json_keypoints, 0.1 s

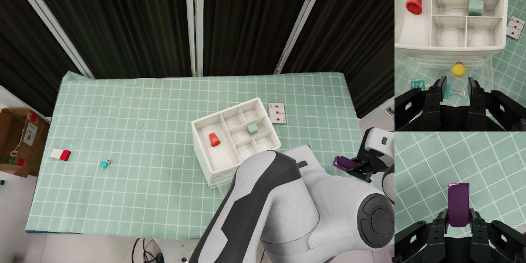R 429 -490 90, 6 12 -99, 89 -46 0, 29. L 349 -178 236, 37 17 -92, 41 -91 0, 33. Camera 202 -8 875, 39 3 -92, 5 -100 -2
{"right": {"points": [421.1, -505.2, 208.3, 407.0, -479.1, 89.5, 450.8, -501.7, 89.5]}, "left": {"points": [305.5, -197.8, 346.0, 360.3, -201.6, 236.1, 338.4, -153.5, 236.2]}}

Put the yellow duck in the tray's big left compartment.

{"right": {"points": [421.1, -505.1, 208.3, 419.9, -485.6, 89.5, 437.7, -494.8, 89.5]}, "left": {"points": [306.1, -197.5, 343.5, 361.3, -202.4, 233.5, 338.5, -152.1, 233.7]}}
